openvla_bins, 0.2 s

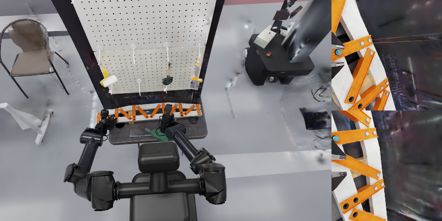R 33 32 1522, 19 -34 92, 97 19 -13, 19. L -380 62 1506, 25 -36 90, 95 25 -17, 19. Camera 1452, -1 -49 -87

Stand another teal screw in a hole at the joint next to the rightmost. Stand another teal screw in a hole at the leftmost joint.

147 139 127 102 138 167 49 124 137 127 102 133 165 48
